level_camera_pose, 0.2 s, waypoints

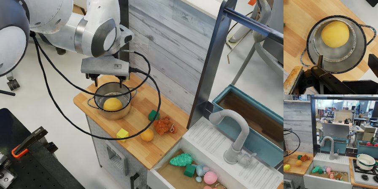R -111 803 625, -2 100 -9, -100 -2 5, 78. Camera 1078, 0 81 59, 100 0 0
R472701406498600491400498505078

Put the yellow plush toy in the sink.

R474701406500599489400500503079
